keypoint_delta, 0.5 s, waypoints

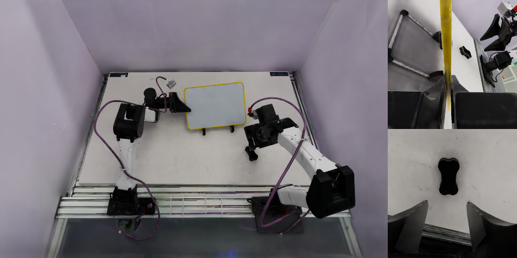R 259 851 422, -10 93 36, 96 0 28, 56. L -43 859 633, 100 -2 4, 1 -78 -63, 5. Camera 952, -2 86 51, 100 2 0

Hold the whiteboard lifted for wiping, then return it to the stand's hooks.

R502493497504501497495502494 L500505495501473478499529522
